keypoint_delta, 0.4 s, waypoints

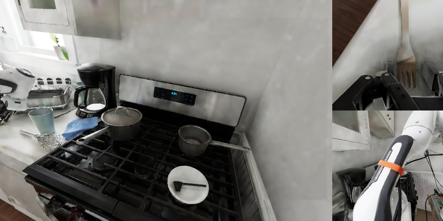R -837 467 616, -57 82 -8, -14 0 99, 44. Camera 480, 5 44 90, 99 -11 0

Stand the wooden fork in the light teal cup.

R503498499494499543506500457
